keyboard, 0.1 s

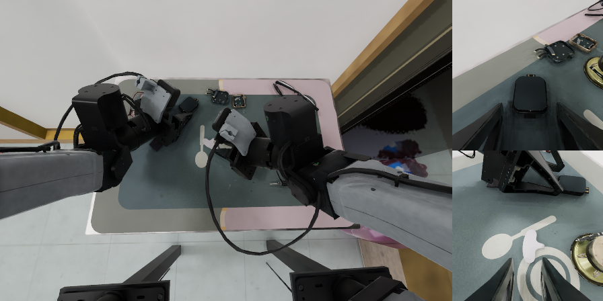R 5 419 140, -71 63 31, 43 3 90, 28. L -100 431 238, 54 51 68, 79 -1 -61, 53. Camera 453, 3 95 30, 100 -4 0

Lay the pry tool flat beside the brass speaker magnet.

R> a1 f2 w1 L> r1 w1 x1
